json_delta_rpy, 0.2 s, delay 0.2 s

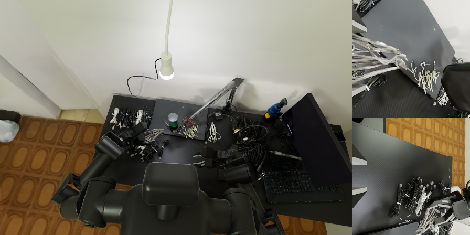R 248 -116 199, 1 71 -71, 100 0 0, 33. L 387 152 117, 40 -58 -71, -83 -55 -1, 74. Camera 4 -14 1261, 41 2 -91, 9 -100 2

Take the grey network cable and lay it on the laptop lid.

{"left": {"position": {"x": 26.4, "y": 0.6, "z": -6.0}, "rotation": {"roll": 0.3, "pitch": 0.1, "yaw": 4.0}, "grip": 0.31}}
